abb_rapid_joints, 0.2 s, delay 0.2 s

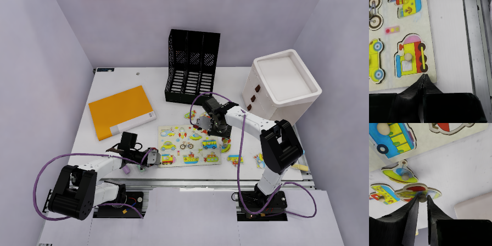R joints 34 100 69 -54 6 -42, 278 -171 66, 14 -4 -99, 96 -25 15, 12. L joints -14 69 17 -14 55 70, 162 142 25, 4 -85 -52, -99 4 -14, 0. Camera -169 9 957, 51 2 -86, 0 -100 -2
T_ROB_R: MoveAbsJ [34.0,99.9,69.5,-53.6,6.0,-41.8], vmax, fine, tool0;
T_ROB_R: g_MoveTo 11.7;
T_ROB_L: MoveAbsJ [-13.9,68.8,17.4,-13.6,54.7,69.7], vmax, fine, tool0;
T_ROB_L: g_MoveTo 0.0;

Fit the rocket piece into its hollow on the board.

T_ROB_R: MoveAbsJ [41.6,107.9,82.1,-57.9,6.3,-43.3], vmax, fine, tool0;
T_ROB_R: g_MoveTo 0.0;
T_ROB_L: MoveAbsJ [-14.0,68.9,16.9,-14.7,51.2,69.5], vmax, fine, tool0;
